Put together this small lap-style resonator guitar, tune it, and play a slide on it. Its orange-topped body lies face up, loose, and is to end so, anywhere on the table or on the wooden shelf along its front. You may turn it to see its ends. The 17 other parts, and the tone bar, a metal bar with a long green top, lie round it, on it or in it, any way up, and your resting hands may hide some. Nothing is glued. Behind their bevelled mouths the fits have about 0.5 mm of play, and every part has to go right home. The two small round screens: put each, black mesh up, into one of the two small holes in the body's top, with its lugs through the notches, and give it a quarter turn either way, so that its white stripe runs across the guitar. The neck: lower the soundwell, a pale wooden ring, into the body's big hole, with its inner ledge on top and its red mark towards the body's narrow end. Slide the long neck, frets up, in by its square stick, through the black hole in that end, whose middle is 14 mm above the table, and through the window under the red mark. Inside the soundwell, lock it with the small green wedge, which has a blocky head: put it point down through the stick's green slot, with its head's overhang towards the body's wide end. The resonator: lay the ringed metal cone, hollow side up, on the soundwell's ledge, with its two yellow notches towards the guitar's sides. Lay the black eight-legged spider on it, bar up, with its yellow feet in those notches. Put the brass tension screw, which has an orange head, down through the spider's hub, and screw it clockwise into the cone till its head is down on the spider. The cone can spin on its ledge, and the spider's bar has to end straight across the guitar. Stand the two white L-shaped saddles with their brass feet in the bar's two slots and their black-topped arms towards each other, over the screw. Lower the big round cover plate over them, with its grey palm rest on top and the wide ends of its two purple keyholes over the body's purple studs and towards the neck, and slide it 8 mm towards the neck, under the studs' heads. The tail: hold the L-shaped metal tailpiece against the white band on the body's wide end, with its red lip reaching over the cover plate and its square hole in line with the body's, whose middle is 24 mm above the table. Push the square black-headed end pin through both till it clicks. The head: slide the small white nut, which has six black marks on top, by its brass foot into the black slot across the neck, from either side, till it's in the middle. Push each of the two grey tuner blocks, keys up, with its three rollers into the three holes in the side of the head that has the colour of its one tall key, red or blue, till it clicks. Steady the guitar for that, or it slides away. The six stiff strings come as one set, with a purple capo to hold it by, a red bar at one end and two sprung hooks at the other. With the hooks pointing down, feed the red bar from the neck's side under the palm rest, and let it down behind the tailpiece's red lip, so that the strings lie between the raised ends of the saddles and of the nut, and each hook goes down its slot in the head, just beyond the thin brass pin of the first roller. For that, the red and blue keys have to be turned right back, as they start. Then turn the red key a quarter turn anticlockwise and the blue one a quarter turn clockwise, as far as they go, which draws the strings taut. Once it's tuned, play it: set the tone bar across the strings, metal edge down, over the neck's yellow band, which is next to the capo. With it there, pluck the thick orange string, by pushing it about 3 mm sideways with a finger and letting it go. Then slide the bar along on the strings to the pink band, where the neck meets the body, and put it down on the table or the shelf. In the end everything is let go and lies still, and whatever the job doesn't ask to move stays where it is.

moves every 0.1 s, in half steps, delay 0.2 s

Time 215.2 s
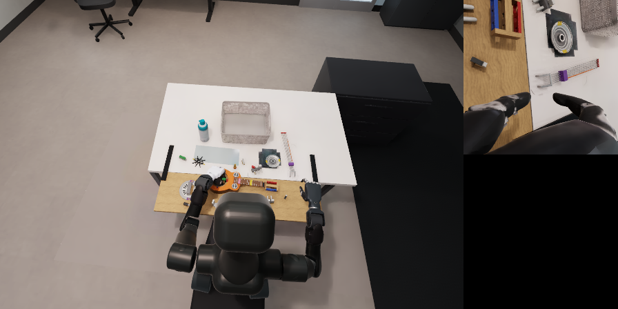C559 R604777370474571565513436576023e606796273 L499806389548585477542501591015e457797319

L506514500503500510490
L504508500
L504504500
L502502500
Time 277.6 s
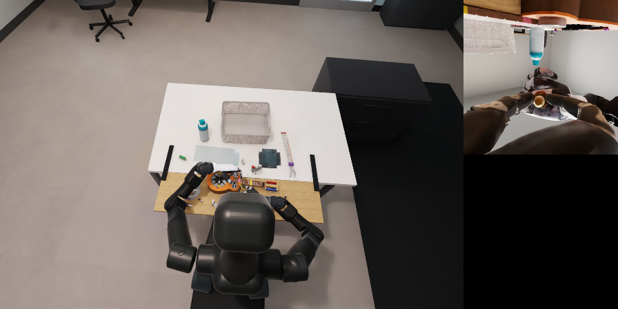C559 R524788370446509584416506445012e609783305 L518782378554540426582492556036e440774339

L507508489
L505508490
L505506492
L504506494
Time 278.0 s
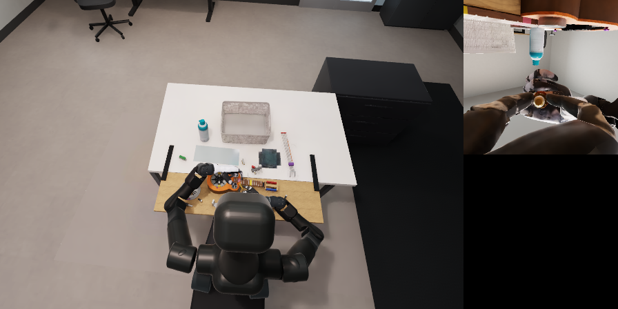C559 R524788370446509584416506445012e609783305 L519783376555540426582492556036e440775338

L502504498
L500504498
hold
hold
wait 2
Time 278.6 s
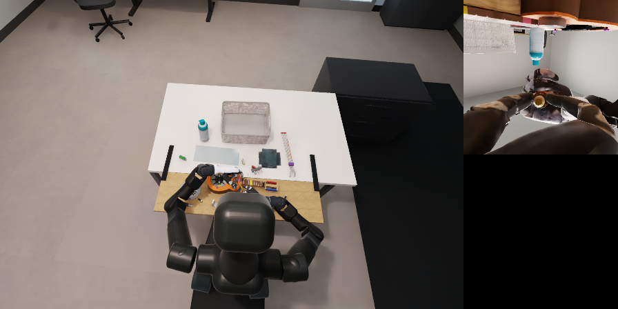C559 R524788370446509584416506445012e609783305 L520783375554540426582492556036e440775338

hold
hold
L500498498
L498498496
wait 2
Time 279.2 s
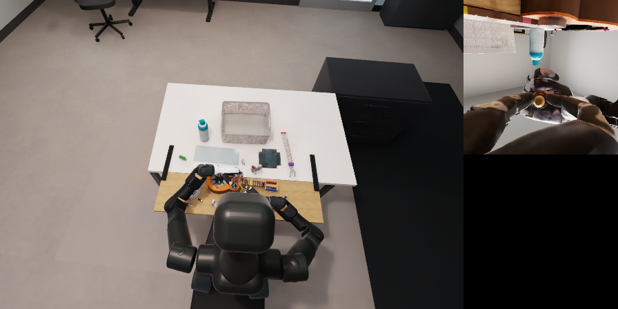C559 R524788370446509584416506445012e609783305 L520783375554540426582492556036e440775338

hold
hold
L500500500500500500468
L500500500500500500468
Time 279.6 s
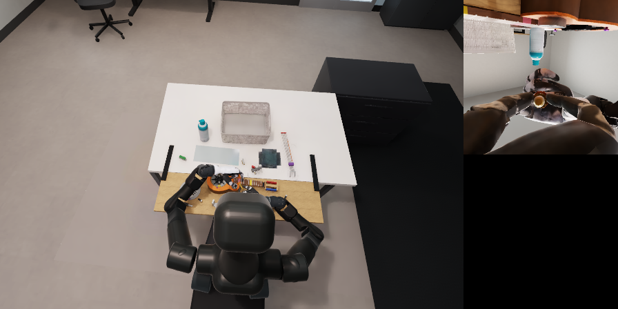C559 R524788370446509584416506445012e609783305 L520783375554540426582492556036e440775337

L500500500500500500491
L500500500500500500493
L500500500500500500493
L500500500500500500493
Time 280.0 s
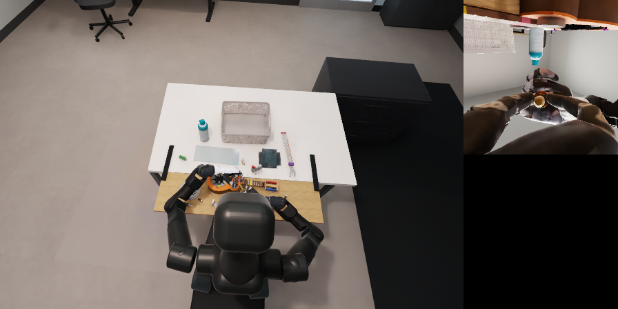C559 R524788370446509584417506445012e609783305 L520783375554540426582492556018e440776337

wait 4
R500500500500500500525
R500500500500500500525
R500500500500500500515
R502500500500500500505
hold
hold
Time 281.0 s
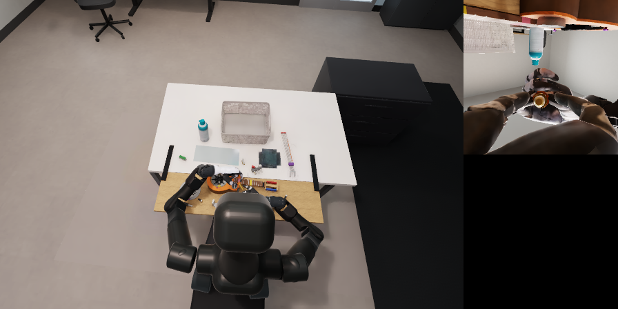C559 R524788370446509584417506445026e609783304 L520783375554540426582492556018e440776337

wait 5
R507500489
R513498481
R516500479
R513502487
R511502489
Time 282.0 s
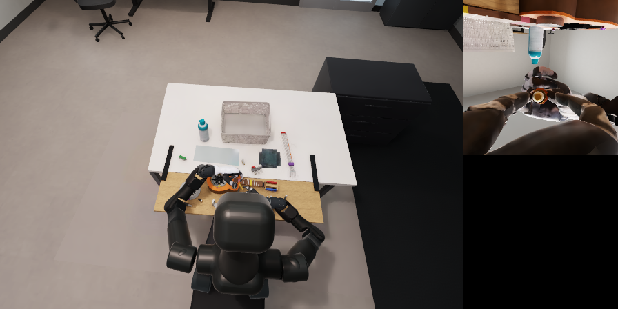C559 R525788367445509583417506445026e611783303 L520783375554540426582492556018e440776337

R509500487
R511498485
R511500485e506508479
R511500487e504508478
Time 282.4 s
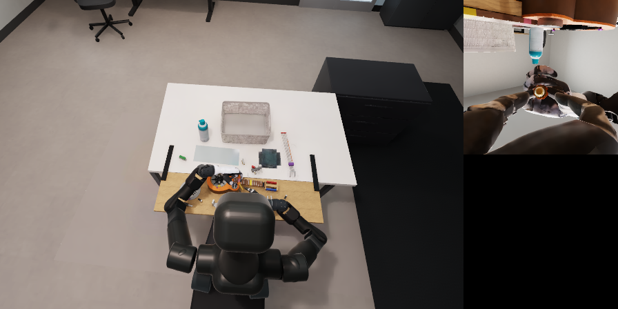C559 R527788365446509583417505445026e612783301 L520783375554540426582492556018e440776337

R507504489
R501504492
R500504496
hold
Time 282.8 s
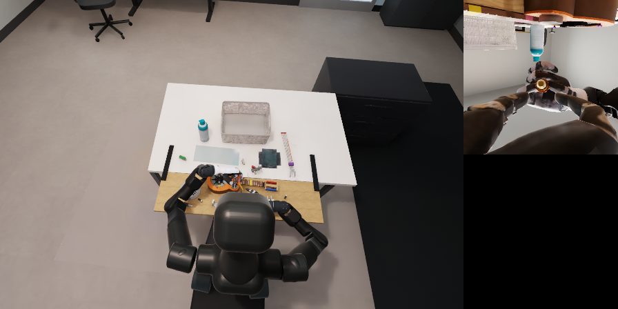C559 R528787363446508584416505445026e613784298 L520783375554540426582492556018e440776337

R502504498
R502504498
hold
hold
hold
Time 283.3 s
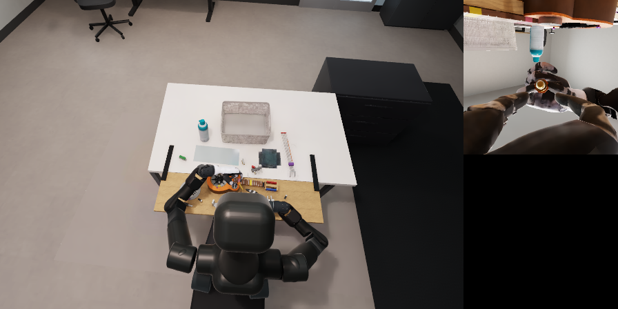C559 R528787363446508584416505445027e613784297 L520783375554540426582492556018e440776337

R514496503497512510500
R528494504492522523500
R534498499490524529500
R534500497488524531500
R534500497488524531500e469546436 L487502507513500511490
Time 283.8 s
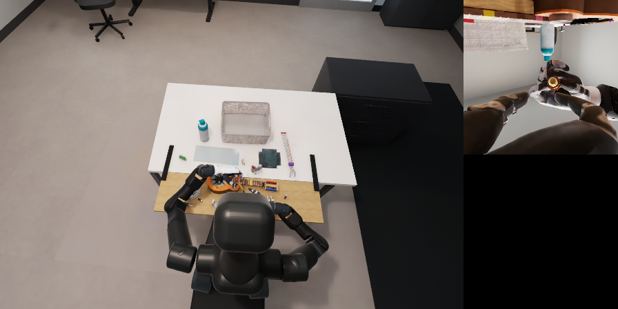C559 R533786364455506589410495456027e613787292 L520783375554540426582492556018e440775337

R534500497488522531500e461548435 L473504514528500520490
R534500497486522531500 L465504519532500524490
R534502497486522531500 L466500521532500522490
R536498499486524531500e455536443 L468502521532500522490
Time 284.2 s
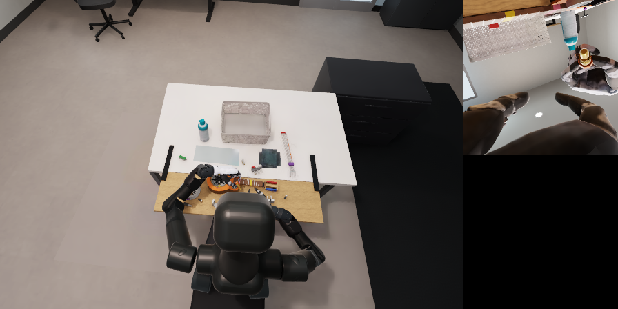C559 R541785365469505595408473472027e608794281 L516786377549555433583494556018e437773338

R534498499486524531500e445538444 L467504519532500524490
R534498499485522533500 L467502517532500524490
R534500499484522531500 L467502517532502522490
R538498501484520529500e453522460 L467502519530500522490
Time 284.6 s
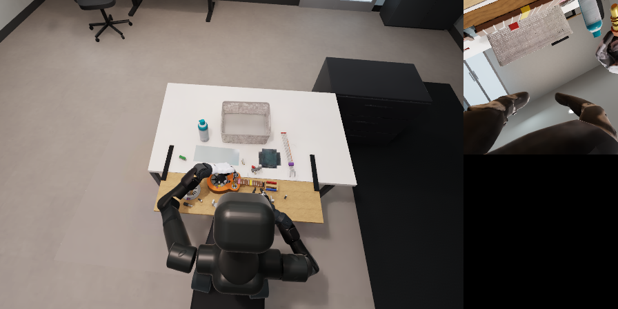C559 R548784365483509598412453489027e601799272 L509787380538577448584495555018e432769338

R536496499484520531500e447522460 L465504519530500524490
R538494499485520533500 L467504517532500524490
R534498499484518531500 L467504517532500522490
R538498501484518529500 L467506515530500522490
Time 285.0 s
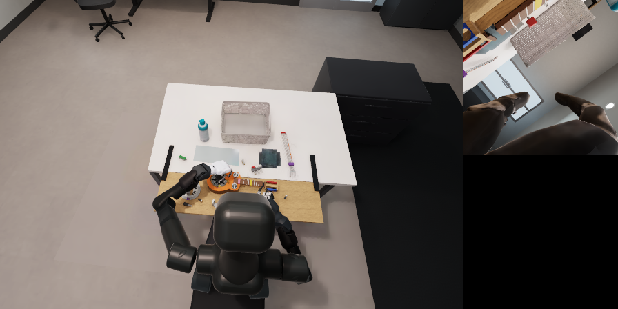C559 R556783366495517598423436507027e594803265 L502789385524592468584497554018e428766338

R538496501482518531500e464510479 L467510515528500522490
R540494501482516531500e467510483 L467510515528500522490
R538492501482516531500 L467510515530500524490
R540492503482516529500 L479522508521500516490
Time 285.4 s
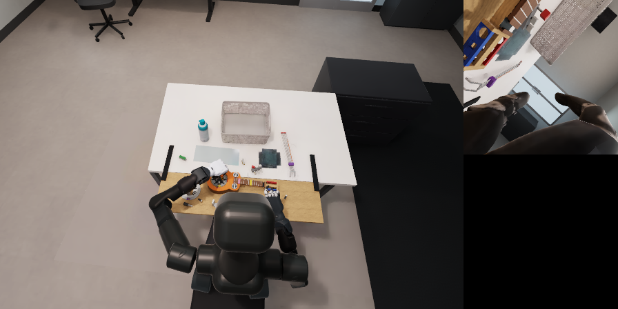C559 R565783367502529596440424525027e589804261 L495790389508599489584499554018e424765336

R540490503484514529500 L490538501511502509490
R542490503484512529500 L494530496
R544490502482512531500 L498514496
R544488504482510529500
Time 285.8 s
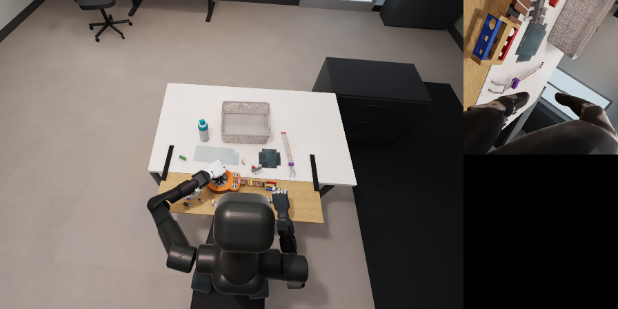C559 R574782367504543590460418541027e587805261 L492794390499600500585500553018e423765335

R543484505484508529500
R547482506484508529500
R551482508484508529500
R553482508482506528500
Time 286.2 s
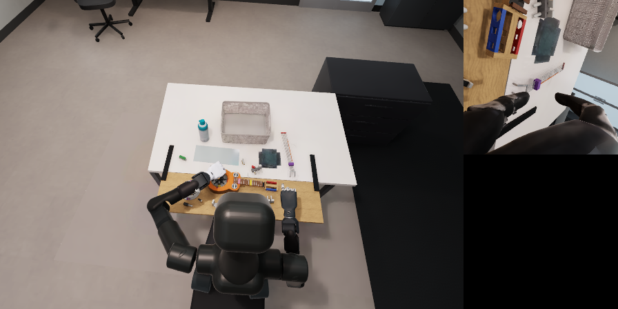C559 R583781368498557582483419556027e588804263 L492795389499600500585501553018e422766334

R553482508482504528500
R553480508486502525500
R549482508488502521500
R541488507489502517500
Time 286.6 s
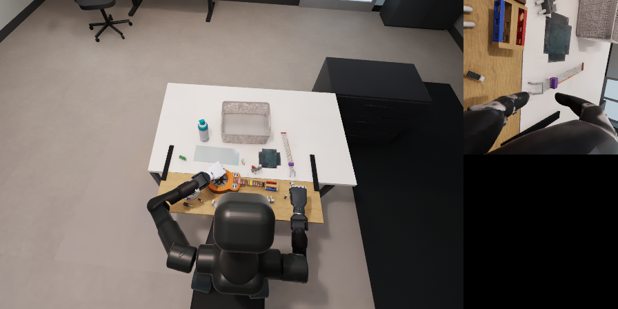C559 R593780368487566574501426567027e594802268 L492795389499600500585501553018e422766334

R533490507491500513500
R527492506493500511500
R522492504495500508500
R518494505495500508500
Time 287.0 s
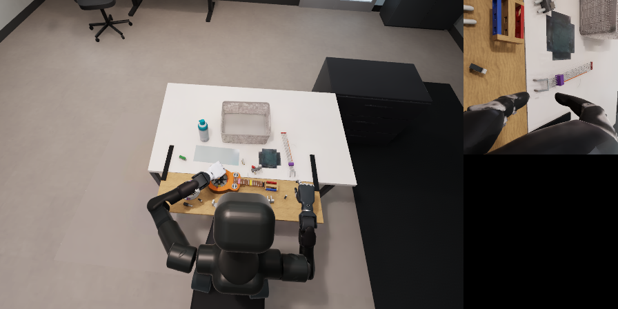C559 R599778369480570569508431572027e600800271 L492795389499600500585501553018e422766334

R518496505495500508500
R518496505495500508500
R518496505495500508500
R512496503498500506500
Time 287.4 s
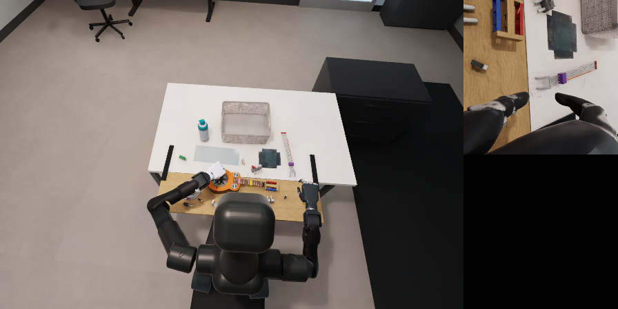C559 R602778370475571566511435575027e604798272 L492795389499600500585501553018e422766334

R506496502
hold
hold
hold
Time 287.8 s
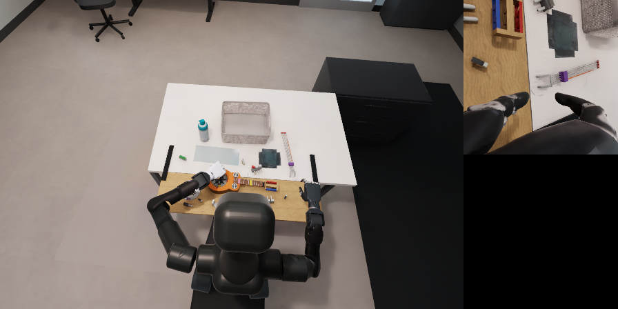C559 R604777370474571565512436576027e605797273 L492795389499600500585501553018e422766334

L504500502
L506500506498500498490
L504506504
L502512500
L500514498
L500516496
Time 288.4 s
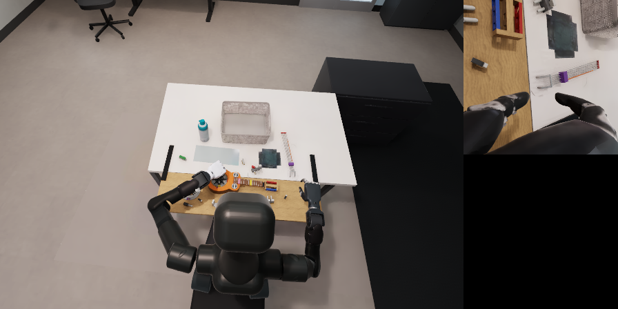C559 R604777370473571565512436576027e605797273 L493795391500600500584500554018e423766335

L500518496
L500518496
L500500500500500500490
L500500500
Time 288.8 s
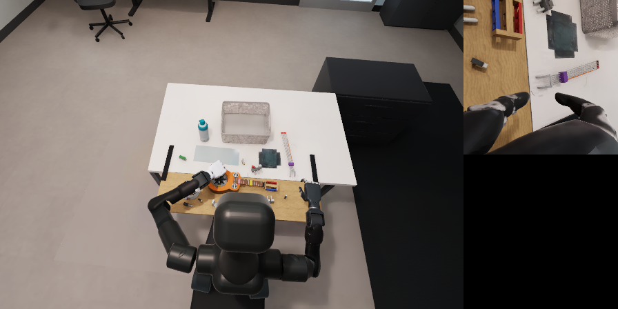C559 R604777370473571565512436576027e605797273 L493795391501600502585498553018e423766335

hold
L500504498
L498500496
L496496494
L495500490
L497504486
L497504488
